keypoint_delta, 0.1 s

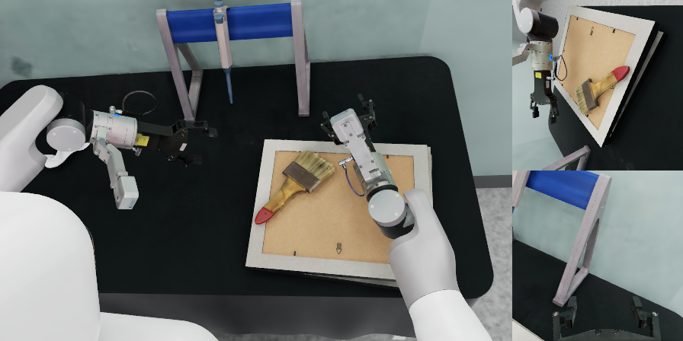R 75 744 572, -21 8 97, 92 -31 23, 69. L -206 714 491, 79 60 13, -56 79 -24, 69. Camera 875, -12 85 51, 99 14 0

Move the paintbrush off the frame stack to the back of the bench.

L538489492479512497496521473
